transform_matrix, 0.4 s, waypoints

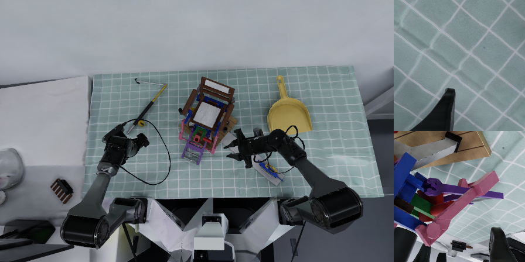R 208 -73 136, 3 69 -73, -90 -30 -32, 26. L 220 301 122, 17 10 -98, 62 -78 3, 85. Camera 0 -11 1062, 30 6 -95, 1 -100 -6
right matrix: 0.435 -0.900 0.032 0.208 -0.663 -0.295 0.688 -0.073 -0.610 -0.320 -0.725 0.136; gripper: 0.026
left matrix: 0.764 0.623 0.168 0.220 0.617 -0.781 0.096 0.301 0.191 0.031 -0.981 0.122; gripper: 0.085

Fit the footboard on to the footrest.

right matrix: 0.807 -0.580 0.113 0.209 -0.501 -0.570 0.651 -0.078 -0.313 -0.582 -0.751 0.154; gripper: 0.027
left matrix: 0.404 0.911 0.084 0.218 0.899 -0.412 0.148 0.380 0.169 0.016 -0.985 0.128
